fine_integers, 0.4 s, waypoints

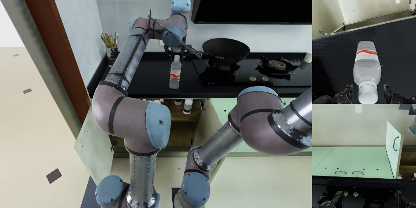R 146 -548 397, 49 -11 -87, 5 99 -10, 88. L 584 -141 199, 41 -9 -91, 21 98 0, 57. Camera -255 -2 583, 75 -2 -66, -2 -100 1
14602,-54803,39716,340,26254,-1501,8751,58403,-14060,19899,2905,26907,-618,5744

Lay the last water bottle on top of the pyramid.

14602,-54803,39717,340,26255,-1502,8760,58665,-14091,19612,2957,26964,-641,26
